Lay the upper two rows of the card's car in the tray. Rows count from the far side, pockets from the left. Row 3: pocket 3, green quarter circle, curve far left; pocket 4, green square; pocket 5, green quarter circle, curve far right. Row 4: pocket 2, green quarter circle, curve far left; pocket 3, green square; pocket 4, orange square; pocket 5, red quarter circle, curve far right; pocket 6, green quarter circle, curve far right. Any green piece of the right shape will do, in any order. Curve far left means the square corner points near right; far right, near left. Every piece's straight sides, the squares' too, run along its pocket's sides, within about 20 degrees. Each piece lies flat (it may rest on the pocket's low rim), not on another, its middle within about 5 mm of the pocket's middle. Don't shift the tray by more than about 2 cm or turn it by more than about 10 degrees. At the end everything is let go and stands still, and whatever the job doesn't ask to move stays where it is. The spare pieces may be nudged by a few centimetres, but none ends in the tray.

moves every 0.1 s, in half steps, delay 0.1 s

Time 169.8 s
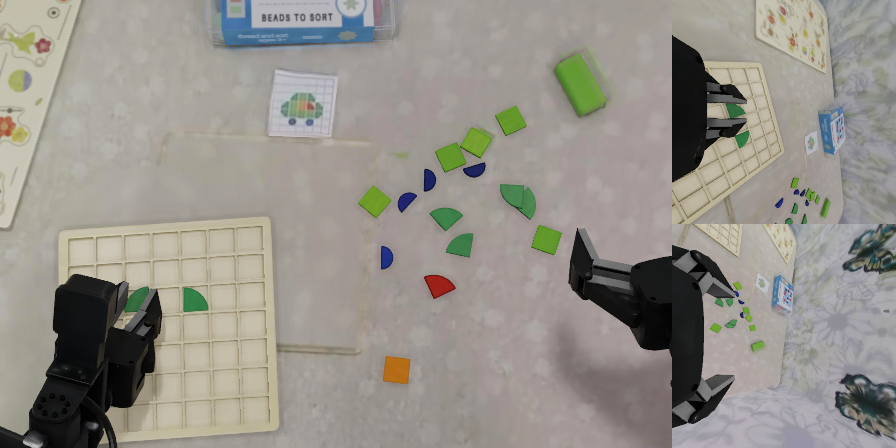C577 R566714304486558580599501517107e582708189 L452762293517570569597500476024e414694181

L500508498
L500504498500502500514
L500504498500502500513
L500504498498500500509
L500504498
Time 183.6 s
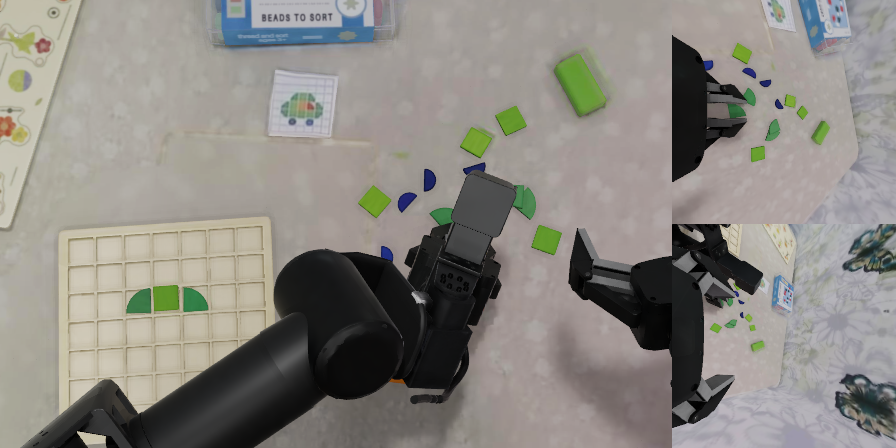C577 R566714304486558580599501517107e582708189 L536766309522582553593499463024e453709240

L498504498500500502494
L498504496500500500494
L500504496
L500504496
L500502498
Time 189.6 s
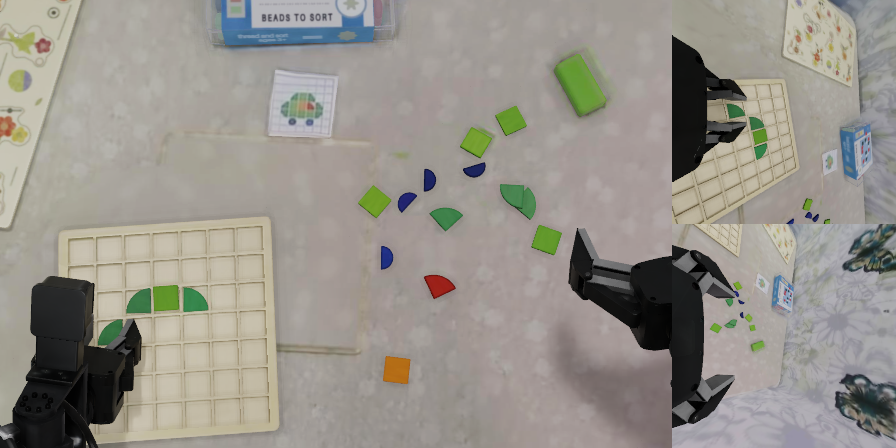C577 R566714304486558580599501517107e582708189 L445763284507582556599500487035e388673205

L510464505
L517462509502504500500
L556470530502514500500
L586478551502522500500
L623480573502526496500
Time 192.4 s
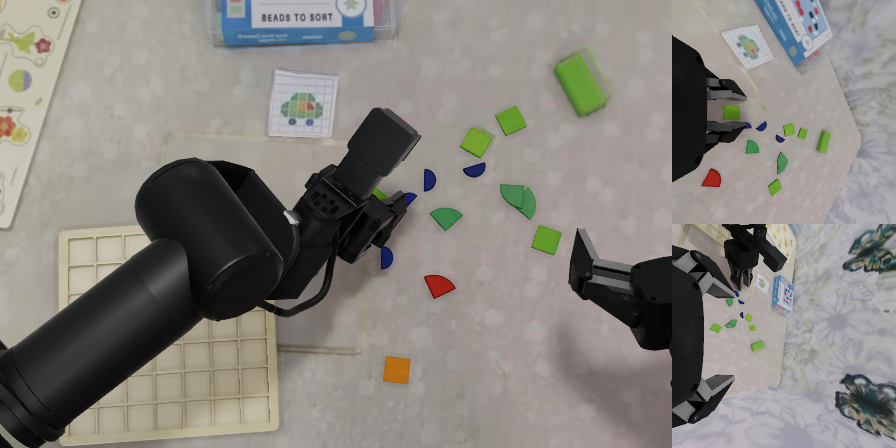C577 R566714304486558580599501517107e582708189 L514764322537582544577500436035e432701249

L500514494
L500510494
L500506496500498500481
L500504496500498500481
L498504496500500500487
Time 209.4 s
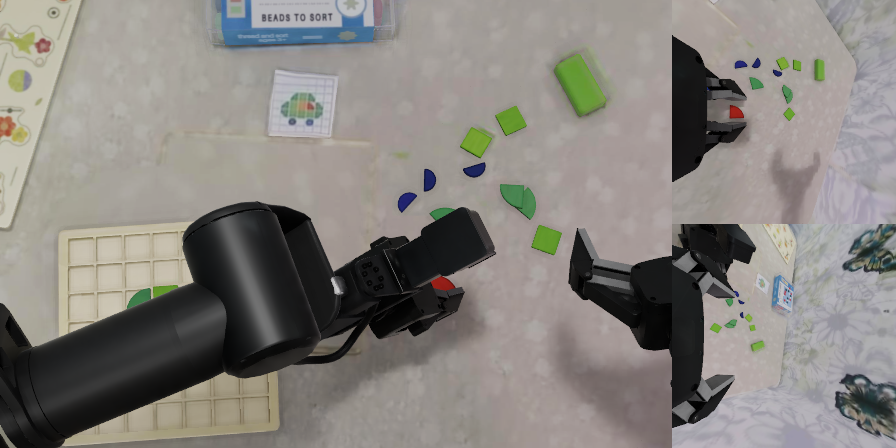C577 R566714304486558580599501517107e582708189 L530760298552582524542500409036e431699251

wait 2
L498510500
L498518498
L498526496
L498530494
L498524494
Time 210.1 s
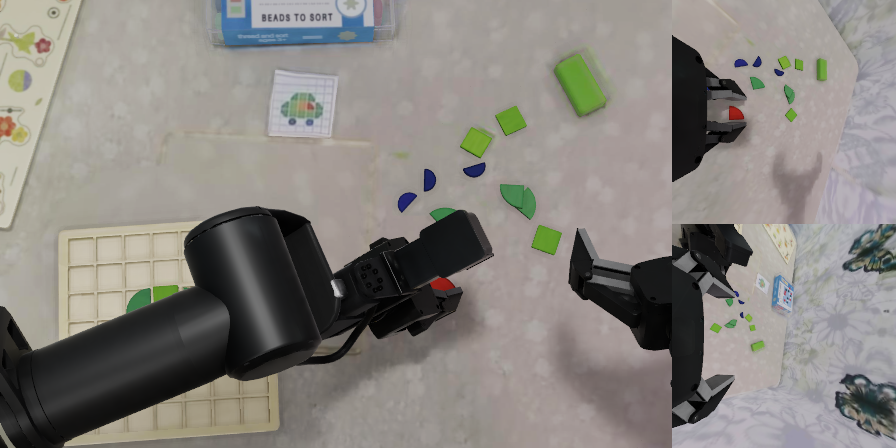C577 R566714304486558580599501517107e582708189 L530764298552582525542501409036e431699251

L500518494
L502512496
L502508496
L502504496498498500481
L500504496498498500481
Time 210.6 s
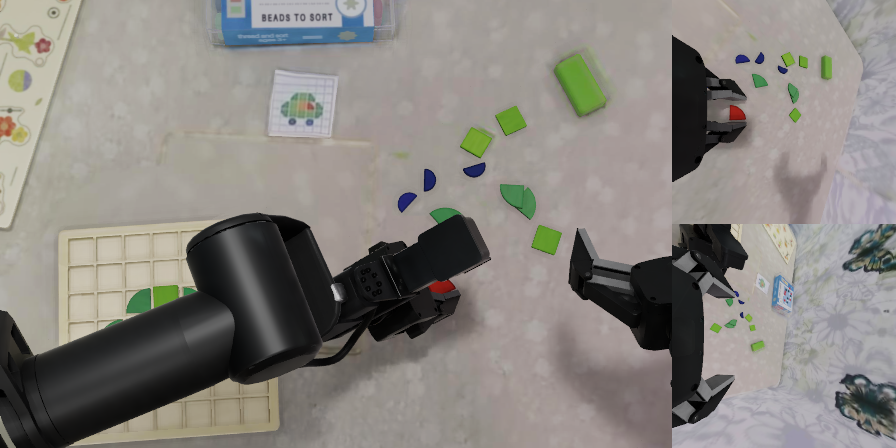C577 R566714304486558580599501517107e582708189 L530766298552582525542501409031e431700250

L498504496498500500487
L496504498500500500493
L496504498500500500493
L496504498500500502494
L496504498500500502504
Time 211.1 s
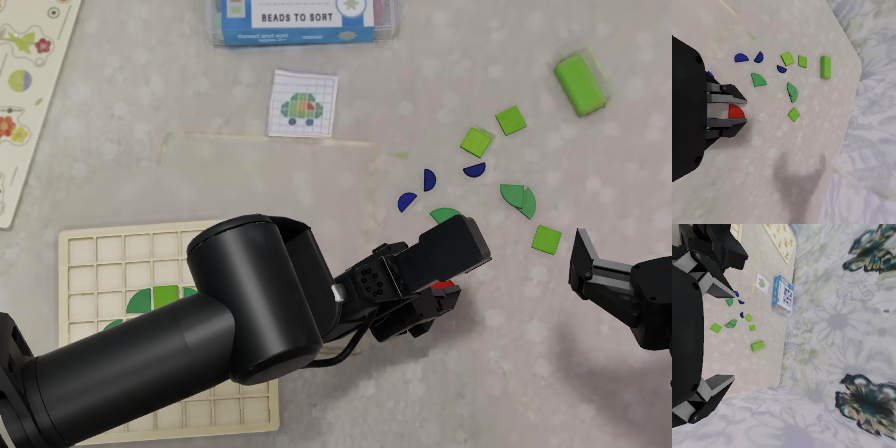C577 R566714304486558580599501517107e582708189 L531766298553581525543500410024e431700250

L496504498498500502490
L496504498
L498504498500500500504
L498504498
L498504498
L498504498
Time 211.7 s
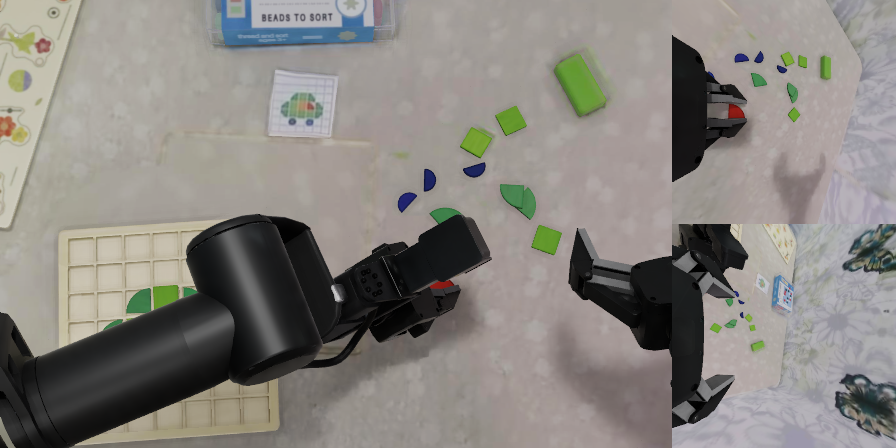C577 R566714304486558580599501517107e582708189 L531766298553581525543500410024e431700250

L498504498
L498504498
L498486498500500502490
L498468498500500502504
L490450499500502498500
L484442503502504496500
L438454497502512498500
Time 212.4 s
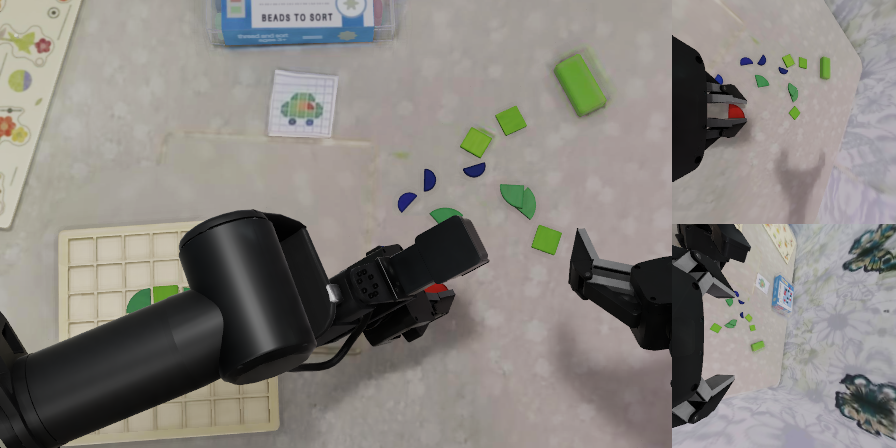C577 R566714304486558580599501517107e582708189 L528761296551583523542500409024e427698250

L401464487502518496490
L365480486504520500490
L357490475502524500504
L353498475502524500500
L352502473502524500500e409418431
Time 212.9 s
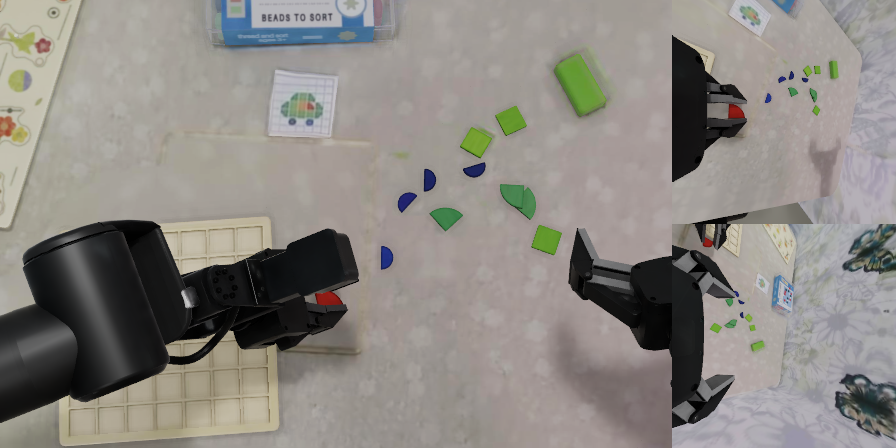C577 R566714304486558580599501517107e582708189 L498756291555582514525500403024e402682244

L363510476500522500500e433432435
L371520476500520500500
L415520486500512500490
L455520491
L492510495500504498504
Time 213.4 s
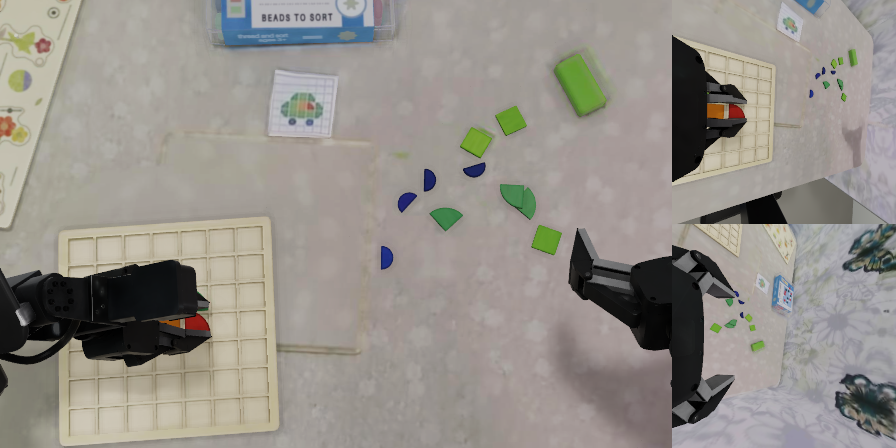C577 R566714304486558580599501517107e582708189 L468760286556582505509500400024e388667231

L500504500
L508498501
L508496501
L508496501500500498490
L508496503
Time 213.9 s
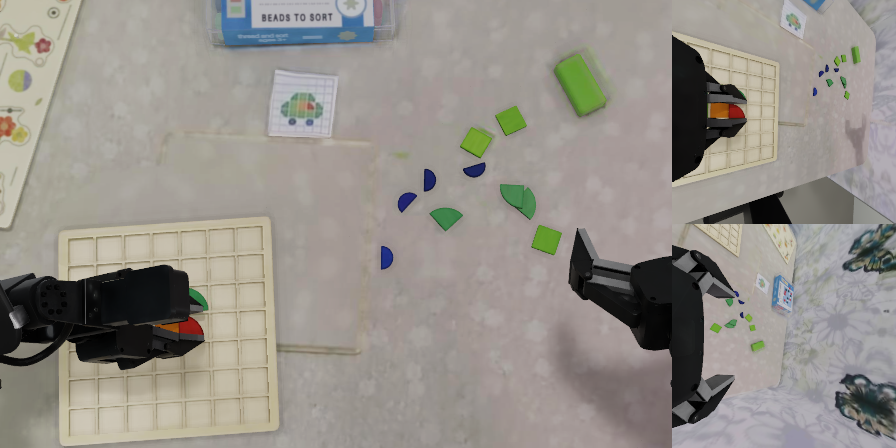C577 R566714304486558580599501517107e582708189 L466762285556583504508500400024e388667231

L508496503502502496504
L506496502
hold
hold
hold
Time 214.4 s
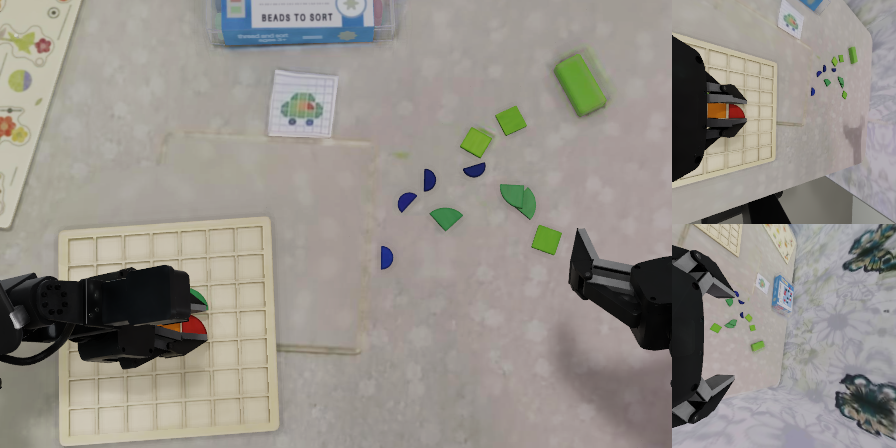C577 R566714304486558580599501517107e582708189 L467762285557582505508500400024e388668231

L500502500
L500504498
L500508498
L500510498500502500500
L500508498498502500490
L500504500498500500504
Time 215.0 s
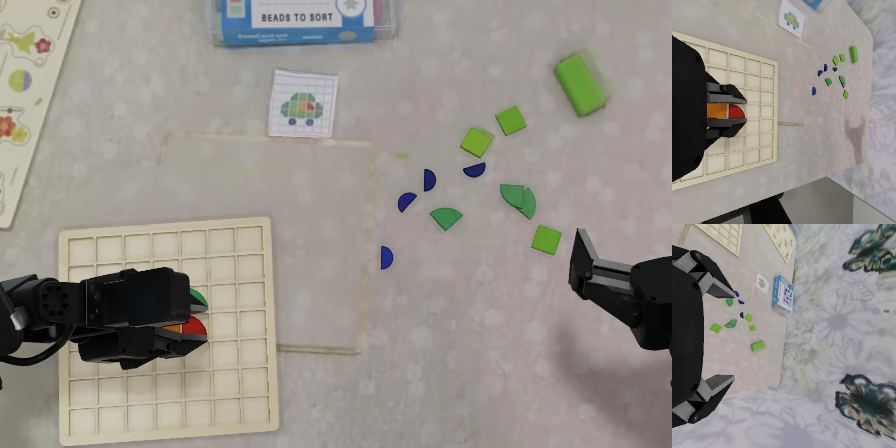C577 R566714304486558580599501517107e582708189 L467763285557582504507500400024e388668231

L502502500500500500514
L502500500500500500513
L500500500500500500509
hold
hold
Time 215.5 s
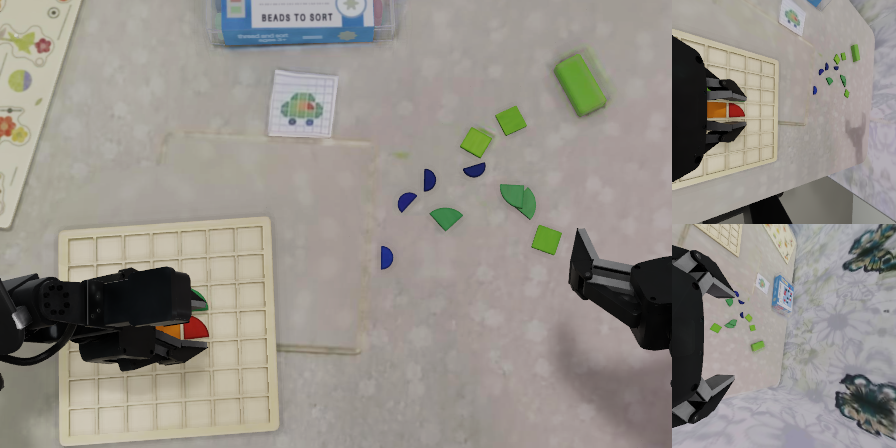C577 R566714304486558580599501517107e582708189 L467763285557582504507500400035e388668231

hold
L500486502
L500474502
L508466507502498500500
L515466509502496500500
L552472526500486500500
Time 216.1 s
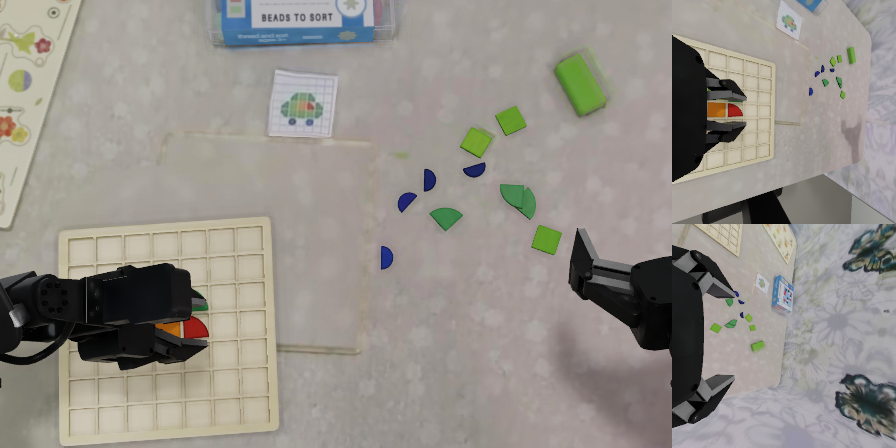C577 R566714304486558580599501517107e582708189 L468759285557582504508500400035e388668232

L583480542500476500500
L620484553502472498500
L632490562502466498500
L642490563502466496500
L638494564500464498500e627604542
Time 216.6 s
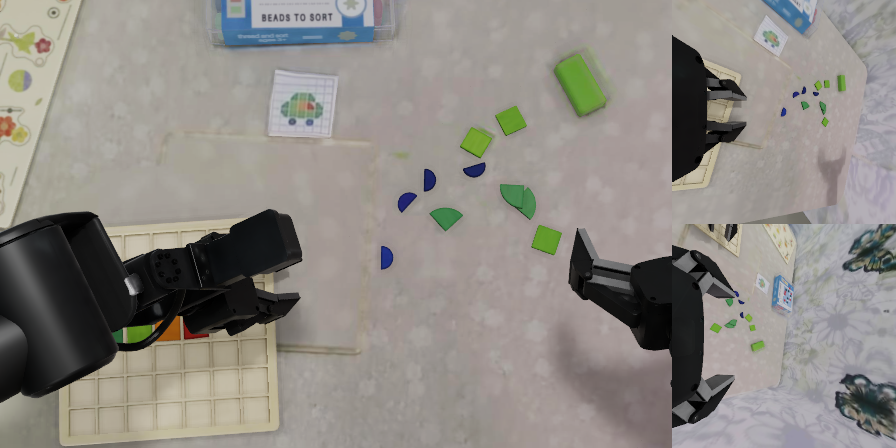C577 R566714304486558580599501517107e582708189 L496756300553582522537501407035e405684242

L638502562500464498500e648602529
L640508557498462496500
L621514549496468498500
L605516542496472498500
L562516527498482498500
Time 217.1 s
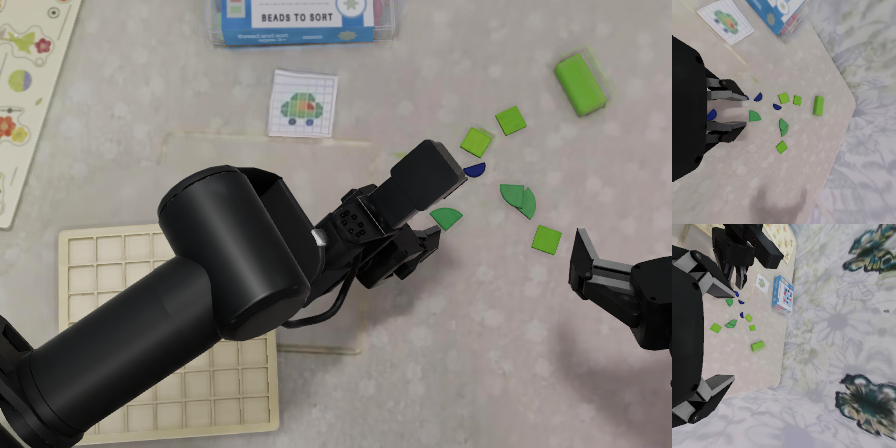C577 R566714304486558580599501517107e582708189 L526757314545582536561501421035e435702249

L533514509498492498500
L506512506
L502506500
L498504500
L498504498
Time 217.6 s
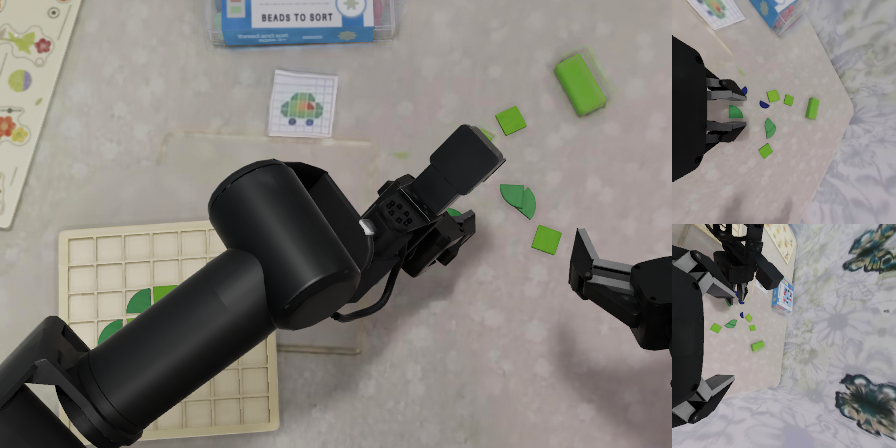C577 R566714304486558580599501517107e582708189 L532760316543582538566500425035e445704250

L498504498
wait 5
L500508500
L500516500
L498524498
L498528498
L498524498
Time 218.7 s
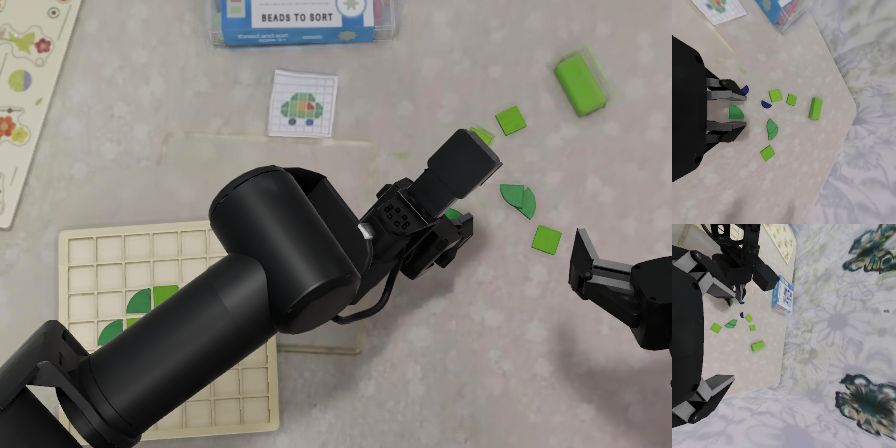C577 R566714304486558580599501517107e582708189 L532763316543581538566500425035e445704249

L500518498
L500510498
L500506498e495494510
L502502498500500500481e493492512
L498502502500500502481
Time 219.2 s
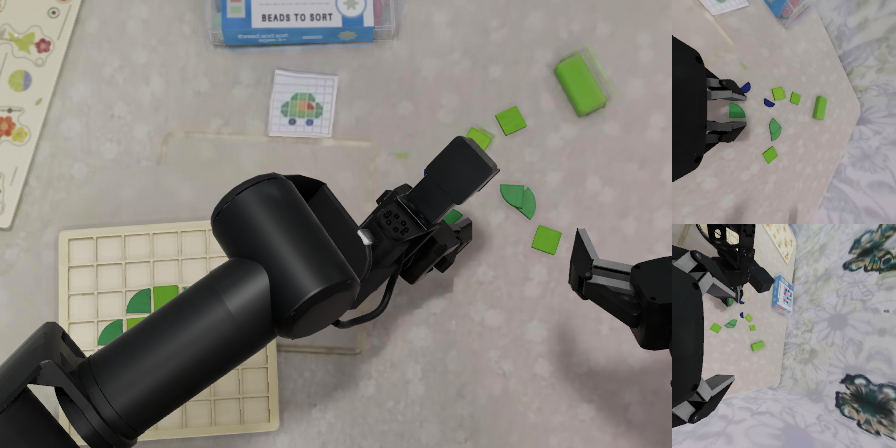C577 R566714304486558580599501517107e582708189 L532766316544581538566499425032e445704249

L498504500500500502487
L496504500500500502494
L496504500500500502494
L496504500500500502493
L496504500
L496504500498500502504
L496504500
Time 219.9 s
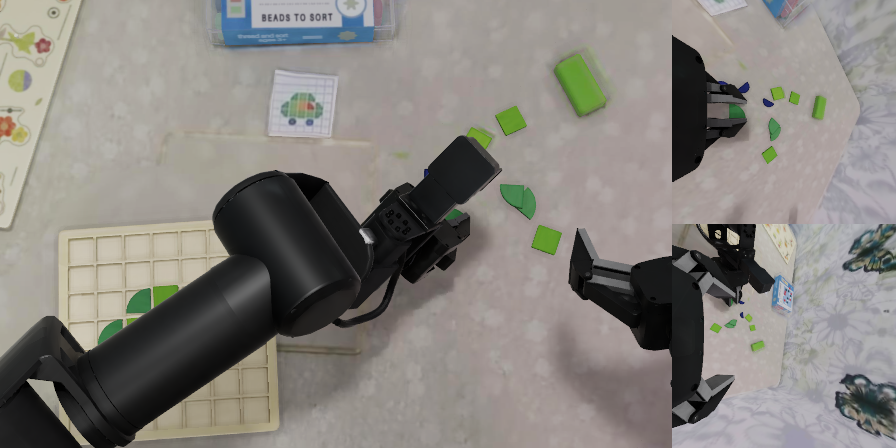C577 R566714304486558580599501517107e582708189 L533766316544581538566500425024e444703250

L496504500500498500490
L496504500
L496504498500500502504
L496504498
L496504498500500502490
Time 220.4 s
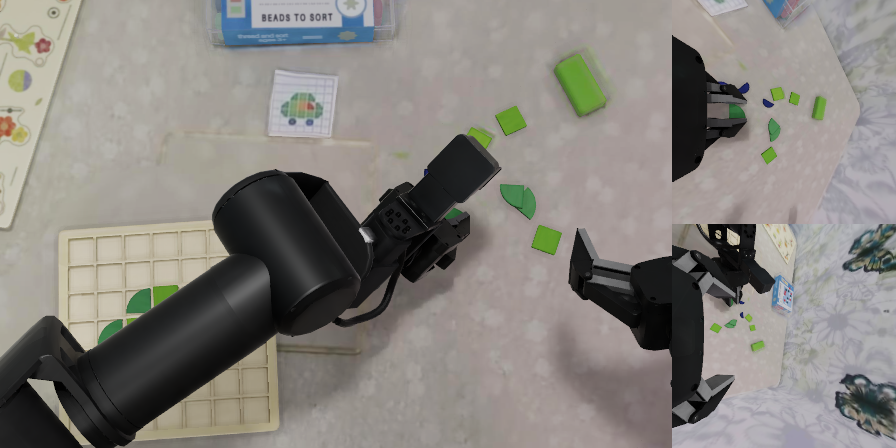C577 R566714304486558580599501517107e582708189 L533766316544581539566500425024e444703250

L496504498
L498486498500500500504
L498466498
L492450495500504498490
L488442493500508496490
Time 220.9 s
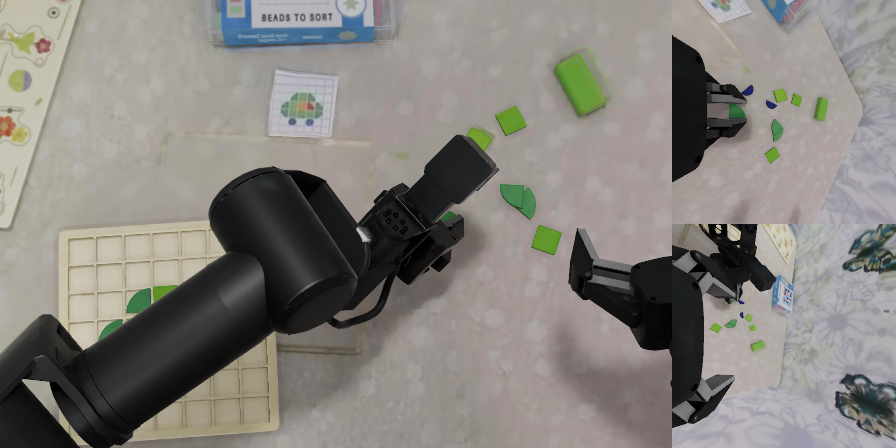C577 R566714304486558580599501517107e582708189 L531764315542583537566500425024e441702250

L444452476502520498504
L409462457502534496500
L378480443504542498490
L370486436504544500490
L367496428502546500504
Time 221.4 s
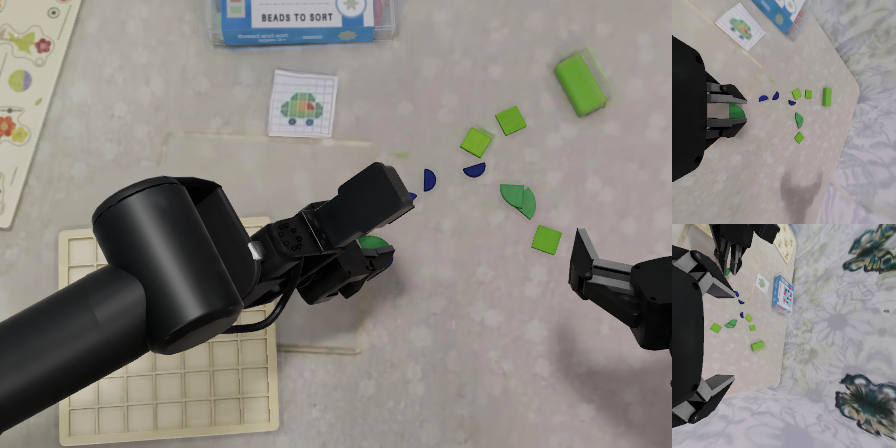C577 R566714304486558580599501517107e582708189 L509757304551582525545499411024e417692248

L367500430502546500500
L373512432502542500490
L384516437500540500490
L427520456498526500504
L464518477500512500500
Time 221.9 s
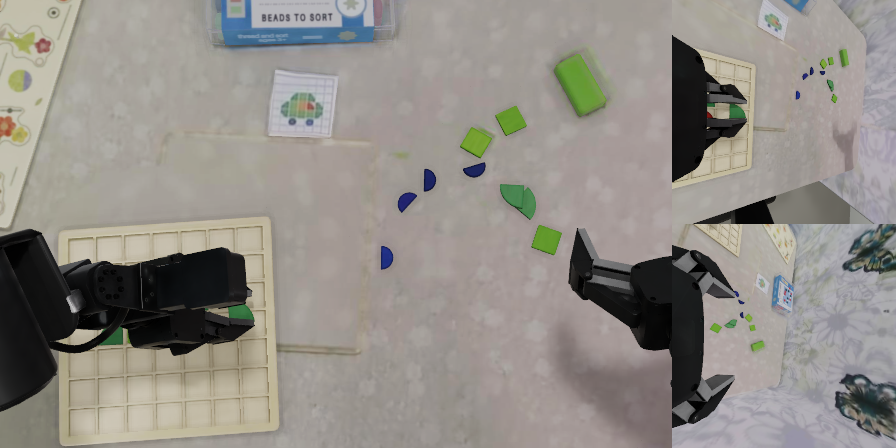C577 R566714304486558580599501517107e582708189 L475760287556583504507500400024e391672236

L495508488500506498490
L500504496
L508498499500502496504
L510496499
L510496497500502498490
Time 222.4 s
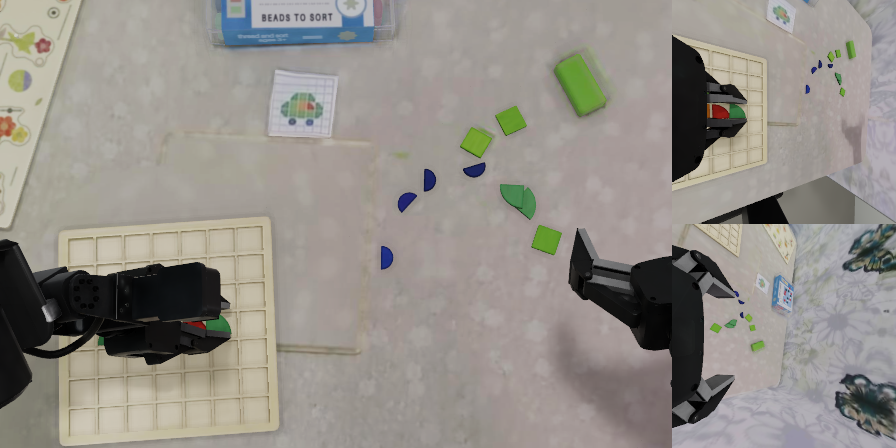C577 R566714304486558580599501517107e582708189 L473762286557582503505500400024e390670234

L510494499
L510494499500500498504
L508494501
L506496500500500498490
L502498500
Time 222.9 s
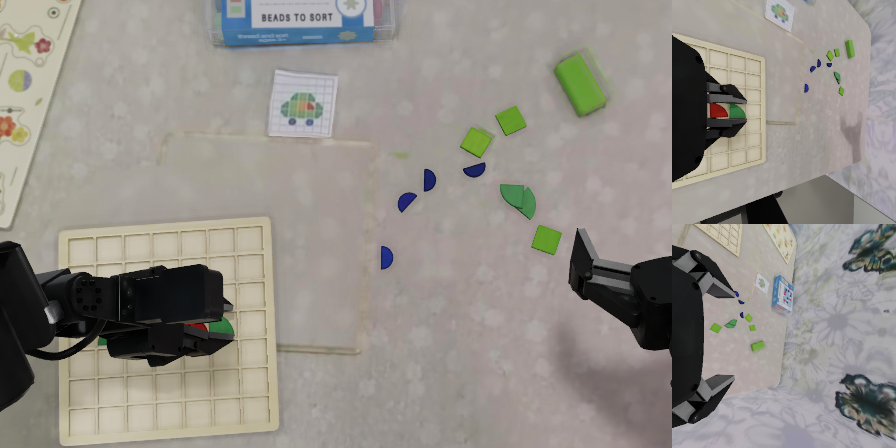C577 R566714304486558580599501517107e582708189 L474762286557582503505500400024e390671234

L502498502500500500504
hold
L500498502500500500490
hold
L500500500500500500504
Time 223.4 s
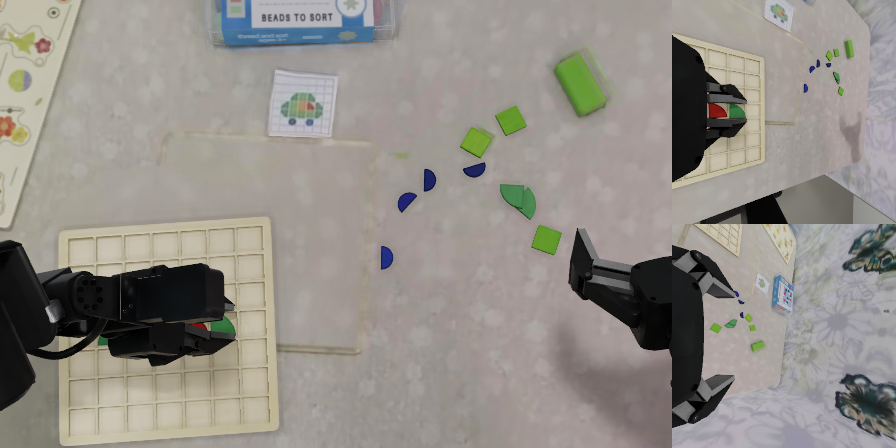C577 R566714304486558580599501517107e582708189 L474762286557582503505500400024e390671234

L500504500
L500508500500502500490
L498512498
L498514498500500500504
L498512496
